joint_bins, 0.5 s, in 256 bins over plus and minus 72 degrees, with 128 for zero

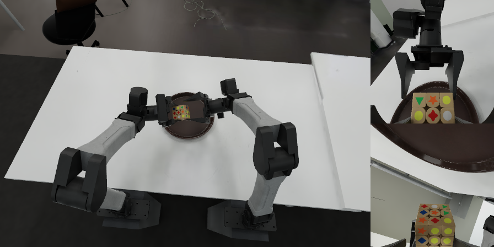R joints 15 117 85 -31 -63 95, 375 29 174, -3 91 -41, -90 -20 -39, 74. L joints -9 89 51 4 56 51, 371 67 147, 33 -89 -30, -91 -21 -37, 52. Camera -22 20 820, 46 2 -89, 8 -100 2

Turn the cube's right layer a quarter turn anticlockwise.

128 128 127 129 128 128 117 128 128 128 128 128 128 42
